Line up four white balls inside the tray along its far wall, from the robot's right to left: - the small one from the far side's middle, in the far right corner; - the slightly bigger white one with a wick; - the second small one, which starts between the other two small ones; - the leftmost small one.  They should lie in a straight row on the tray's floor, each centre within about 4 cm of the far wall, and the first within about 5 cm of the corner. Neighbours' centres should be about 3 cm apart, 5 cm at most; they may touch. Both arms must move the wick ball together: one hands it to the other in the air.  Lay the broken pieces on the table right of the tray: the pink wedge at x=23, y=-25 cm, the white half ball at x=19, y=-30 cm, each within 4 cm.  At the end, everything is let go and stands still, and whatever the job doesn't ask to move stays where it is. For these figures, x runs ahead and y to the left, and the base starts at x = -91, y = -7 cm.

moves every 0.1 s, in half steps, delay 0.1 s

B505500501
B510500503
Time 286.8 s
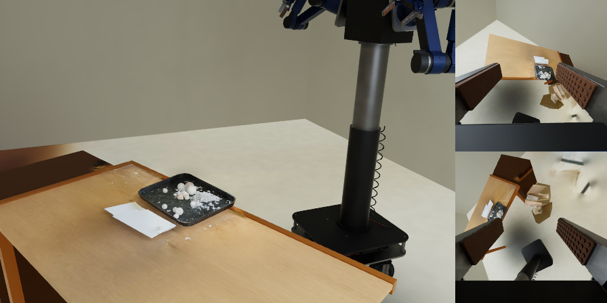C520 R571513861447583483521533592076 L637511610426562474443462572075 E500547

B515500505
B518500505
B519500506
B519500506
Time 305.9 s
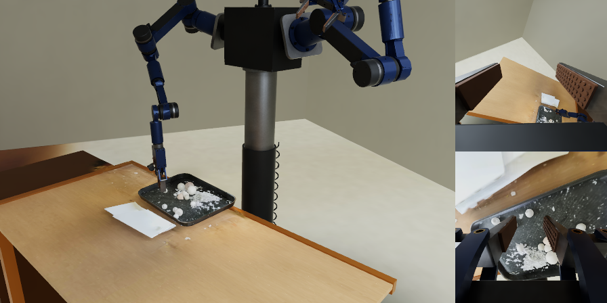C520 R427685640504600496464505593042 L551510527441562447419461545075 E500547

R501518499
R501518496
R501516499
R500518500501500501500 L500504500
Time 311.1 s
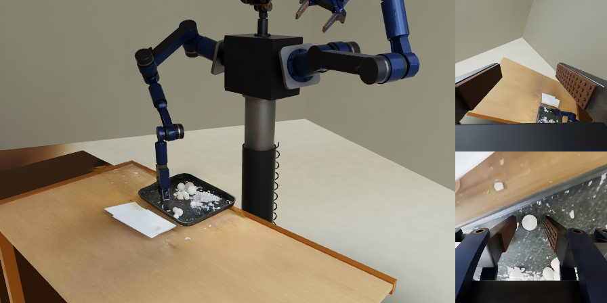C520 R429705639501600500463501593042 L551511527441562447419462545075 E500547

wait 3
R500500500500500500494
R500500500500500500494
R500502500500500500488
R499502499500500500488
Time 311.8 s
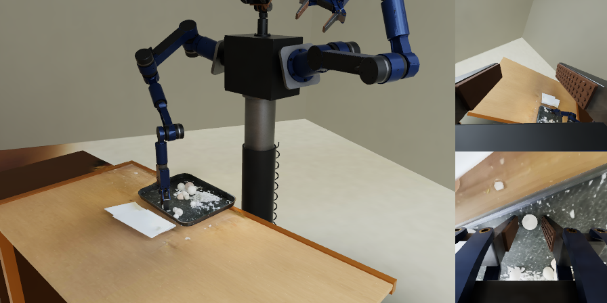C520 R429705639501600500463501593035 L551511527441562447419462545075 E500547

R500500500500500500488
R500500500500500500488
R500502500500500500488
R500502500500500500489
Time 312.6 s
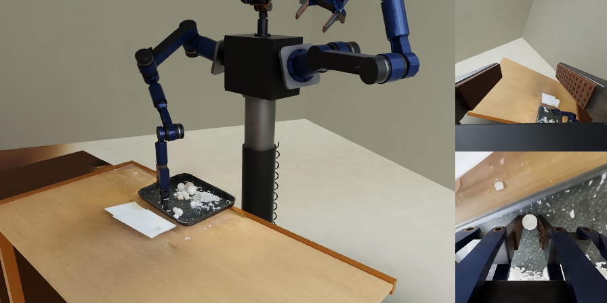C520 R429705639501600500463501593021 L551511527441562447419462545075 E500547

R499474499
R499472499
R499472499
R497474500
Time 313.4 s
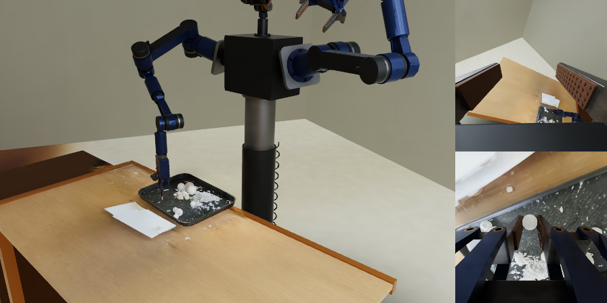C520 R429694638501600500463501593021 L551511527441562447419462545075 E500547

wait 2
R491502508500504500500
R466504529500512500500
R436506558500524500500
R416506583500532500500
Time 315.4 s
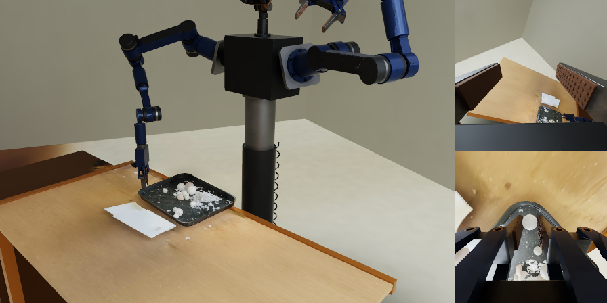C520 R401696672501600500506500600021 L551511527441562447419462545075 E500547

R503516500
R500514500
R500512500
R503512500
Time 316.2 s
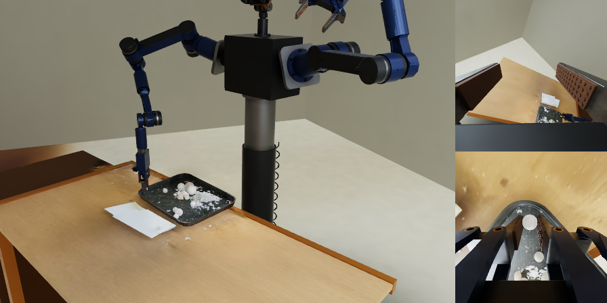C520 R401700672501600500506500600021 L551511527441562447419462545075 E500547

R500508500
R500506500
R500506500
R500506500
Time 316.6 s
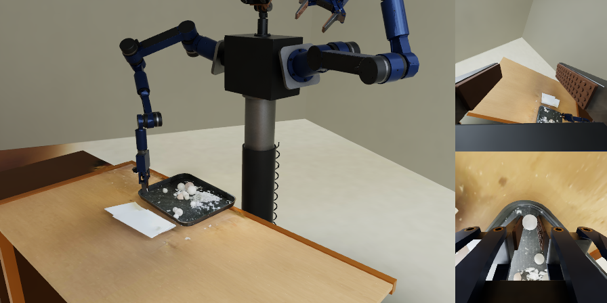C520 R401702672501600500507500600021 L551511527441562447419462545075 E500547

R501506498
R501506498
R500506500
R500506500
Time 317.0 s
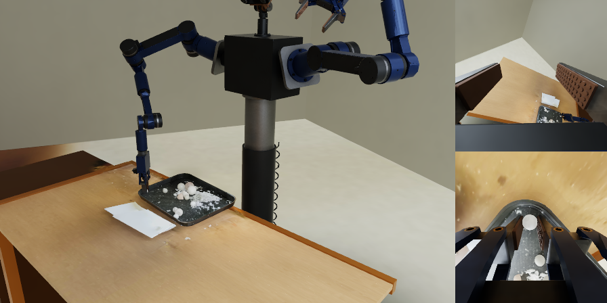C520 R401703672501600500506500600021 L551511527441562447419462545075 E500547

R500504500
R500504500
R500506500
R500506500
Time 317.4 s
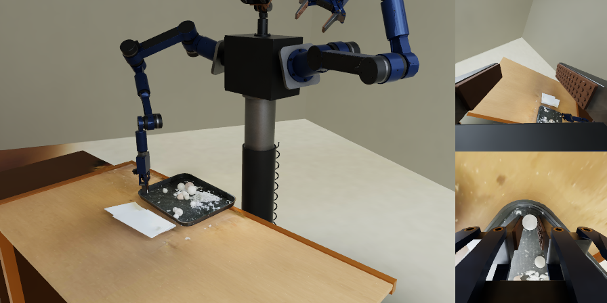C520 R401704672501600500507500600021 L551511527441562447419462545075 E500547

hold
hold
hold
hold
R500500500500498500514
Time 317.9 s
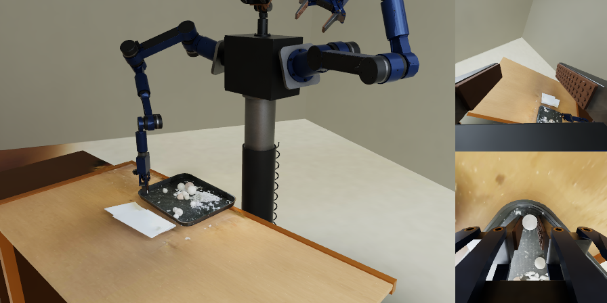C520 R401704672501600500506500600021 L551511527441562447419462545075 E500547

R500500500500498500507
hold
hold
hold
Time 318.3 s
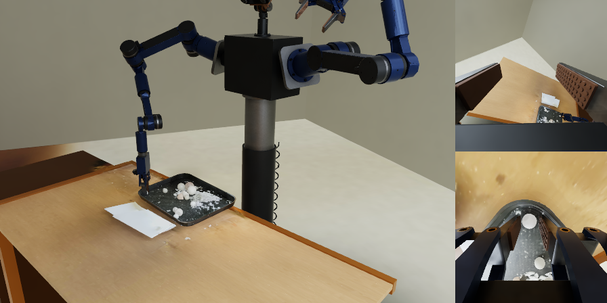C520 R401704672501600500506500600029 L551511527441562447419462545075 E500547

hold
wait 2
R500490500
R500478500
R500474500
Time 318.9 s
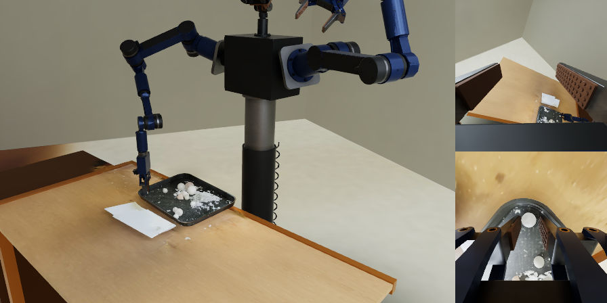C520 R402703672501600500505500600028 L551511527441562447419462545075 E500547

R498472499
R498472499
R498474499
R500474500
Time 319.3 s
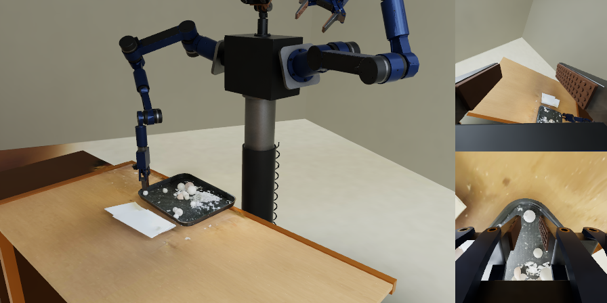C520 R402697672501600500505500600028 L551511527441562447419462545075 E500547

R497474500
R497486500
hold
hold
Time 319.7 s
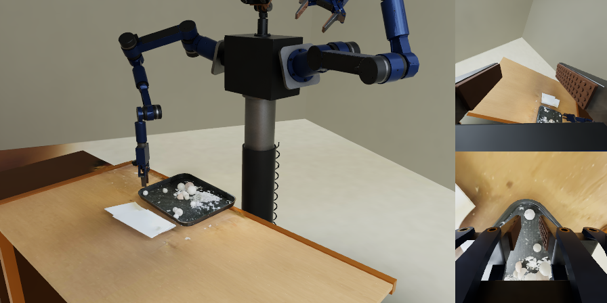C520 R401693672501600500505500600028 L551511527441562447419462545075 E500547

hold
L497500500
L491494498
L484488494500496497500
L473482492501494496500
L460478491500494494500
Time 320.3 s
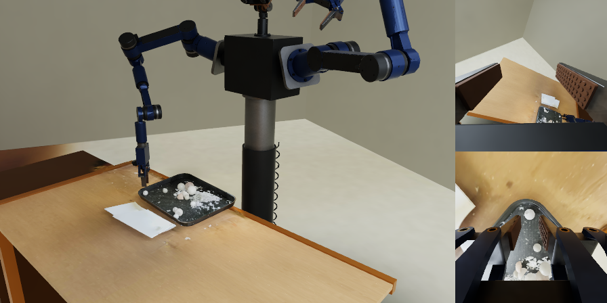C520 R402693672501600500505500600028 L548509527443562447418462544075 E500547

L448476489501494493500
L434478487502494491500
L417482488501494490500
L402492491501494490500
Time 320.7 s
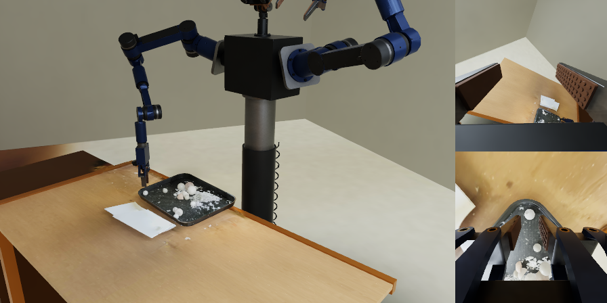C520 R401693672501600500505500600028 L535503525448566445415466540075 E500547

L383504490502494489500
L365522493502496486500
L351546499503496487500
L340570506505498486500
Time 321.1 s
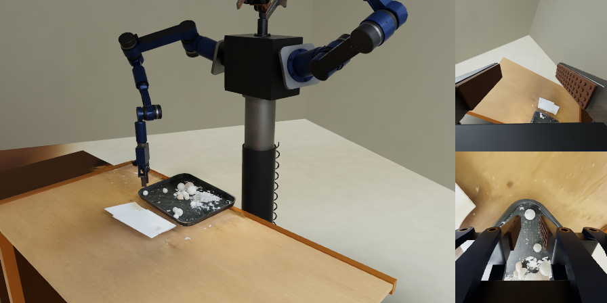C520 R401693672501600500505500600028 L508505523455570445411471535075 E500547

L332600512508500485500
L330630520510500485500
L335658530510500485500
L341690544513502485500
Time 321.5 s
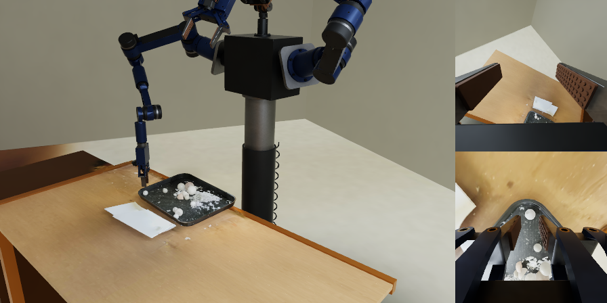C520 R401693672501600500505500600028 L472527526462577449408477533075 E500547

L359716560516502485500
L378736574519502485500
L399752593520502486500
L426758608522500487500
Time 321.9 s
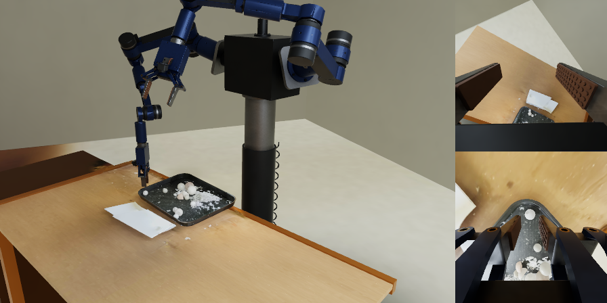C520 R401693672501600500505500600028 L442574539469586460407481530075 E500547

L451760622523500486500
L477754635525500487500
L501744647526500488500
L519722650526498488500
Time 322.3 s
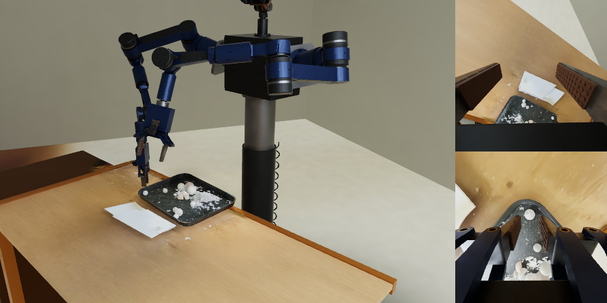C520 R401693672501600500505500600028 L432628566477594477405483527075 E500547

L532700651525496490500
L545676649522496490500
L550650643522496490500
L550622634521496492500
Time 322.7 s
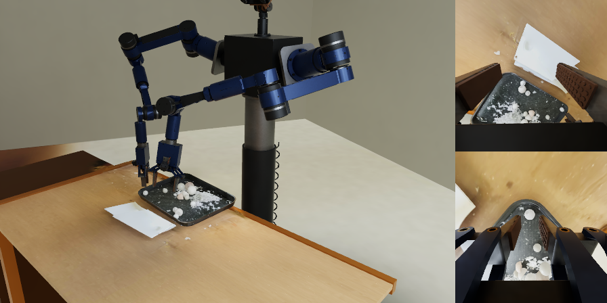C520 R401693672501600500505500600028 L438668598484598493403486521075 E500547

L545598612517496493500
L540574591512496495500
L531550565508496497500
L518528537
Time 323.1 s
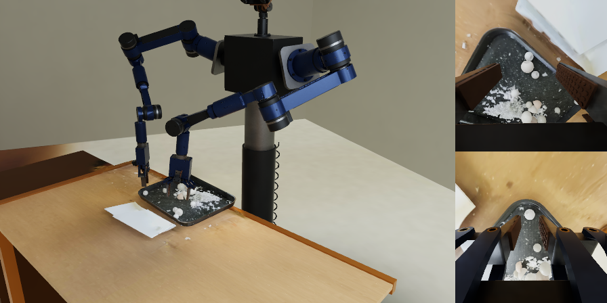C520 R401693672501600500505500600028 L447687620488599504402488516075 E500547

L507510514
L503502503
hold
hold
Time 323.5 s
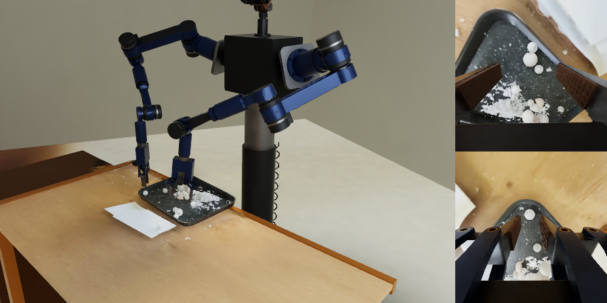C520 R401693672501600500505500600028 L448689623489599505402488515075 E500547

hold
L497512500500500497478
L494524500498498496478
L496526502497498497485
L499524504497498497500
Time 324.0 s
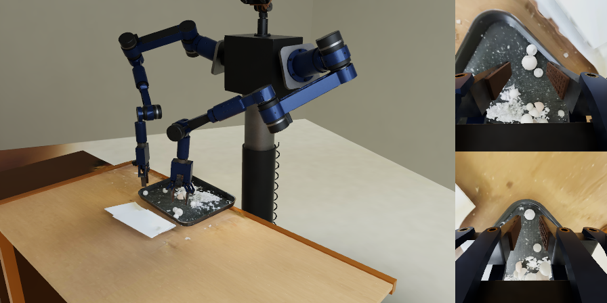C520 R401693672501600500505500600028 L447692623490599504402489514052 E500547

L497522503
L497518503498500499500
L499514502
L499514504
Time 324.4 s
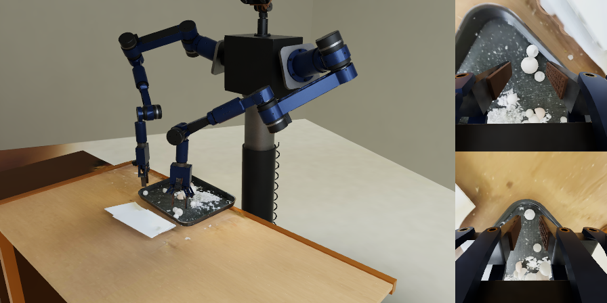C520 R401693672501600500505500600028 L447696623491600502401491514051 E500547

L499514502
L500514503
L499512502
L500512500
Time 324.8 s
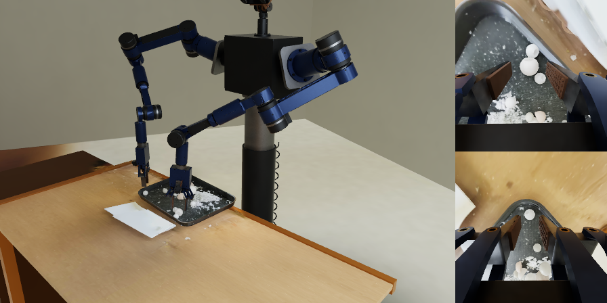C520 R401693672501600500505500600028 L446699623491600502401491514051 E500547

L500510503
L500508503
L502508501
L500508500
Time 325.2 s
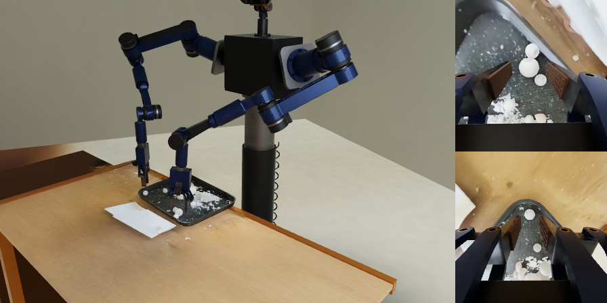C520 R401693672501600500505500600028 L446701623491600502401491514051 E500547

L499508502
L500506500
L502506501
L500506500
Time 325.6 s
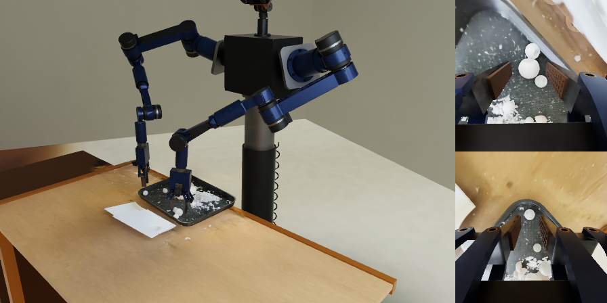C520 R401693672501600500505500600028 L446702623491600502401491514051 E500547

L500506503
L500506503
L500506503
L500506503
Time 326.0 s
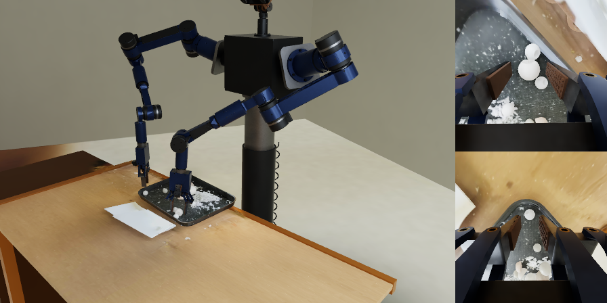C520 R401693672501600500505500600028 L446703623491600502401491514051 E500547

L500506503
L500506500
L500506500
L499506502
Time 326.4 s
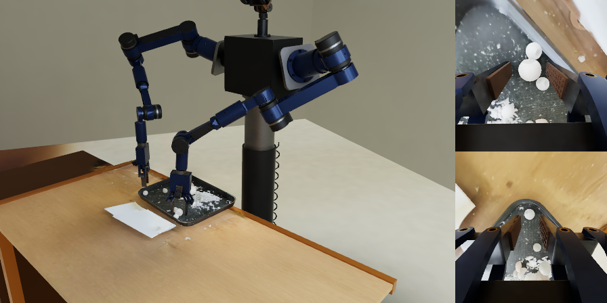C520 R401693672501600500505500600028 L446705623491600502401491513051 E500547

hold
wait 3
L500500500500500500494
L500500500500500500494
L500502500500500500488
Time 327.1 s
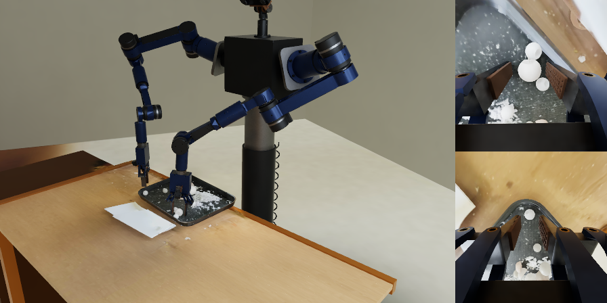C520 R401693672501600500505500600028 L446705623491600502401491513048 E500547

L500502500500500500488
L500500500500500500488
L500500500500500500488
L500502500500500500488
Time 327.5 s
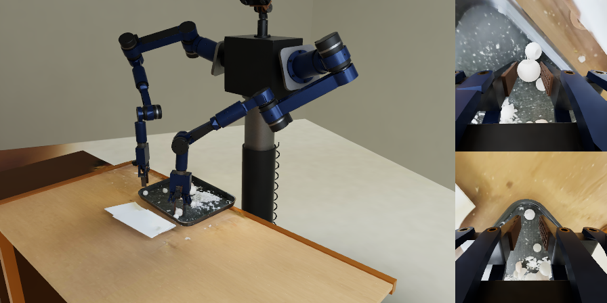C520 R401693672501600500505500600028 L446705623491600502401491513032 E500547

L500502500500500500488
L500502500500500500494
L500500500500500500494
L500500500500500500494
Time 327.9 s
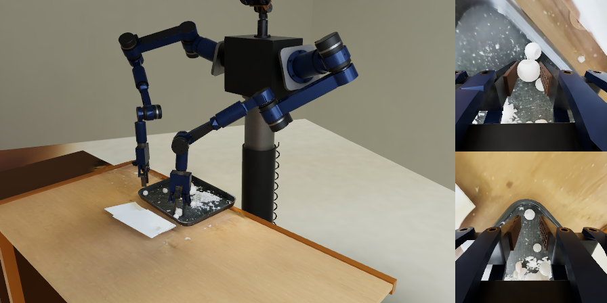C520 R401693672501600500505500600028 L446705623491600502401491513030 E500547

L500500500500500500504
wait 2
R507498495498504496522 L499490502
R515496489497508492522 L499478504502502501500
R513492488497508492515 L499470504
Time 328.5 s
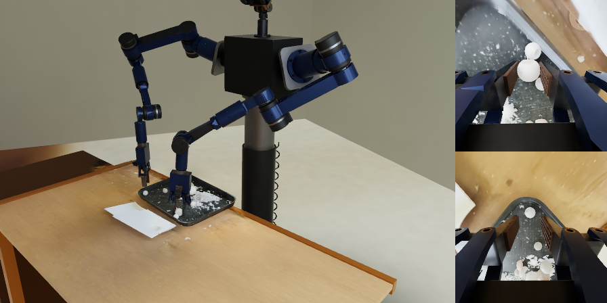C520 R402693671503600499507501600041 L446704623491600502401491514030 E500547

R515490489497508492500 L499468502500502503500
R515490489497508492500 L497470503
R508490494498504496500 L500478503500502500500
R512492492495506493500 L500488503502508504500
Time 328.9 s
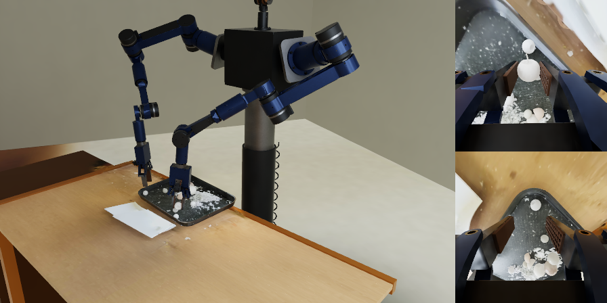C520 R405691669509600496514503599049 L445698625490599503402489515030 E500547

R519490485494510489500 L499492504503514508500
R519488485495510488500 L500488506505516507500
R516490485495508490500 L498492496503510505500
R515492486495510490500 L499492502503512508500
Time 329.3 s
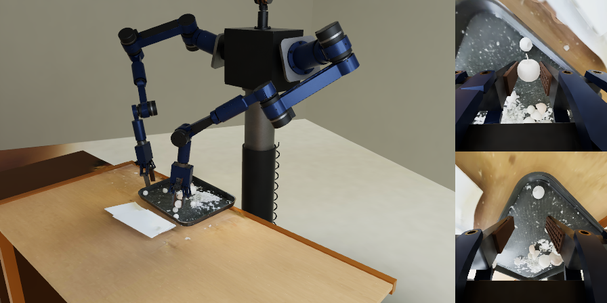C520 R409690666516598492521505598049 L445696626485599507404484523030 E500547

R519490485495512488500 L497490503503514508500
R517488483495512488500 L497490503503512508500
R515490486495508490500 L499492502502510507500
R513492488495508490500 L499492502502512507500
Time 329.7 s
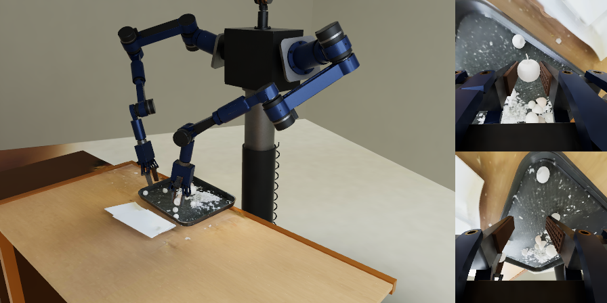C520 R414688663524596486529506595049 L445694627480597511408477532030 E500547

R519490485494512489500 L496490505503514508500
R520488483495512488500 L499490507505514507500
R513492488495508490500 L499492504503510505500
R515492486494508489500 L496492505502510507500
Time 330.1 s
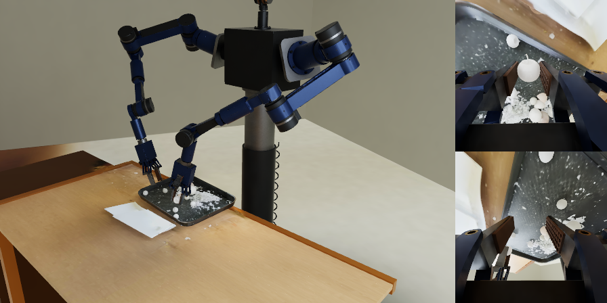C520 R417686660531593480537508592049 L444692628476596515413471541030 E500547

R519490485495510488500 L496490507503512508500
R519488485495512488500 L498490506503514508500
R516490488495510490500 L499492504502512507500
R515490486495510490500 L498492506505510507500
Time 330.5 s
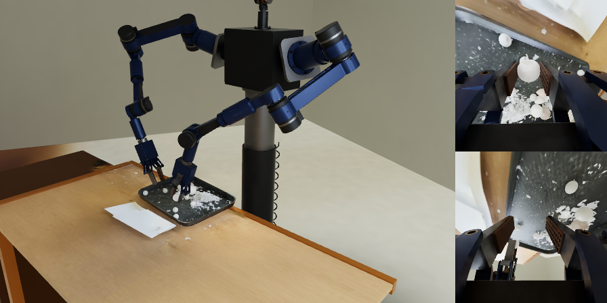C520 R421683656537589473545508589049 L443690629471594520420465548030 E500547

R517490483495510488500 L496492507503512508500
R520490483495512488500 L498492506503512508500
R515492486495510490500 L499492507503512505500
R515492489495508490500 L497494503503510505500
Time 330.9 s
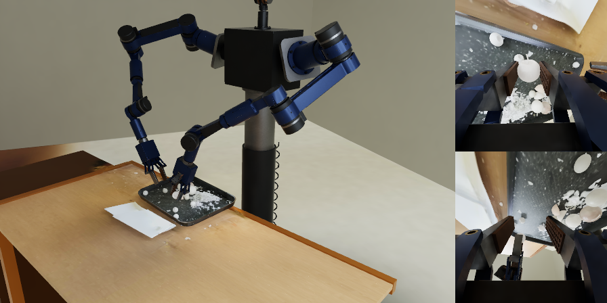C520 R425681652542584467553507584049 L442688631468591525427459555030 E500547

R516490485494510489500 L498492506503512508500
R517490483494510489500 L499492504503512508500
R518490486496510489500 L498492506503510505500
R515492489495510490500 L499494504503510505500
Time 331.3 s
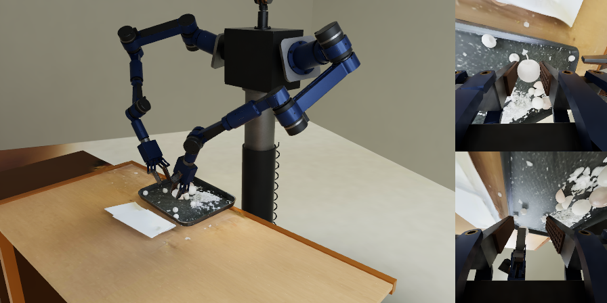C520 R429679649546579460560506580049 L442687633465589531435454560030 E500547

R512492489495508493500 L499494504502510507500
R512494492497506492500 L500496503502508504500
R511494491497506492500 L499496504502508504500
R509494492498506493500 L497496503502506504500
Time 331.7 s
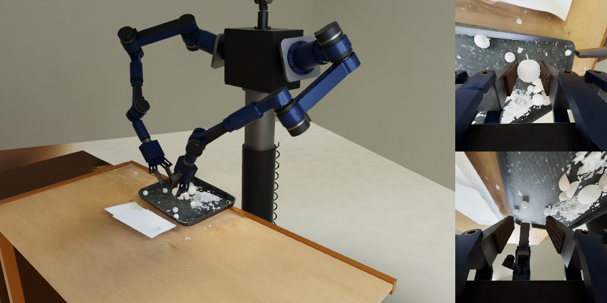C520 R431677647549575454565504576049 L441685634464587535441450564030 E500547

R509496492497504495500 L499496502502506504500
R505496494 L499496502
R507496495498504496500 L499498502502502501500
R507496495498504496500 L500496503503504503500
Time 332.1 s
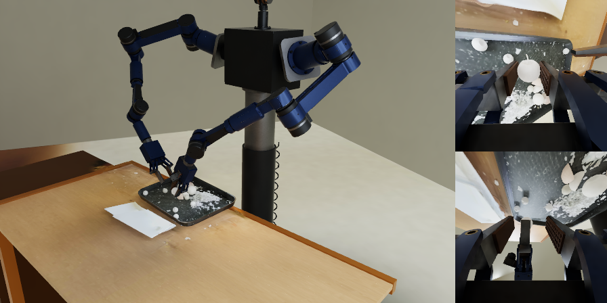C520 R433676645550572451567503574049 L441685634463585537445448565030 E500547

R504498495498504496500 L499498502502504504500
R505496494 L498498499500504503500
R504496495500504497500 L500498503
R504496495 L500498503502502501500
